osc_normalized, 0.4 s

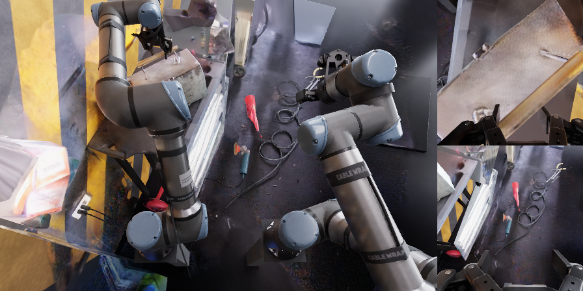R 377 -305 1285, 47 1 -88, 2 -100 0, 88. L 758 277 1141, -2 3 -100, 11 99 2, 58. Camera -149 22 1900, 50 -2 -87, 0 -100 1

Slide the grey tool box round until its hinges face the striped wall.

[0.000, 0.000, 0.000, 0.000, 0.000, 0.000, -1.00, -0.008, 0.015, 0.008, 0.012, 0.012, -0.040, 0.71]
